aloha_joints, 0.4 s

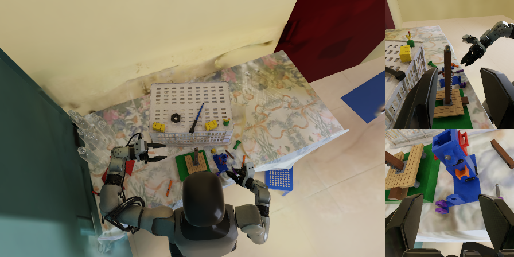R joints 1 -16 -20 -18 24 53 47, 229 -165 83, 65 56 -51, 26 -80 -54, 53. L joints -55 88 -46 10 -83 -6 -81, 266 141 310, 6 -99 -14, -100 -6 0, 41. Camera -43 47 1163, 43 -3 -90, -6 -100 0
[-0.958, 1.538, -0.809, 0.178, -1.447, -0.098, -1.408, 0.51, 0.021, -0.278, -0.356, -0.322, 0.428, 0.924, 0.813, 0.65]

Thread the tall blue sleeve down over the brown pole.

[-0.958, 1.538, -0.809, 0.178, -1.447, -0.098, -1.408, 0.50, 0.102, -0.215, -0.192, -0.534, 0.209, 0.748, 0.602, 0.64]
